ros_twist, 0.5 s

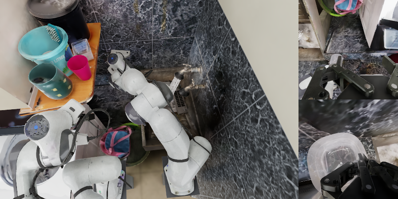R 744 88 318, 48 -10 -87, -20 -98 0, 6. L 243 275 586, 46 1 -89, -1 100 1, 88. Camera -83 -37 1313, 47 -3 -88, -9 -100 -1

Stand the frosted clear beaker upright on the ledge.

right_twist: {linear: {x: 0.001, y: 0.000, z: -0.023}, angular: {x: 0.00, y: 0.00, z: 0.00}}
right_gripper: {position: 0.000}
left_twist: {linear: {x: 0.000, y: 0.000, z: 0.000}, angular: {x: 0.00, y: 0.00, z: 0.00}}
left_gripper: {position: 0.088}
